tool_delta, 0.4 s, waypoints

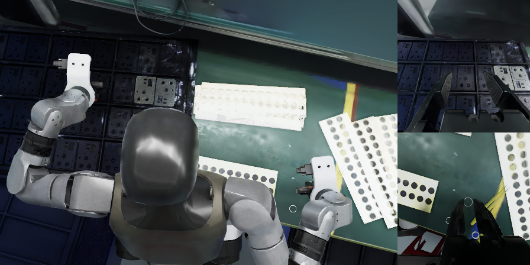R 264 1112 207, -5 88 47, 100 1 10, 15. L -254 1052 457, 5 70 71, 100 0 -8, 57. Camera 1151, 0 96 29, 100 0 0

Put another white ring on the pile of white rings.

R427520463492503514494 L500500500500500500500
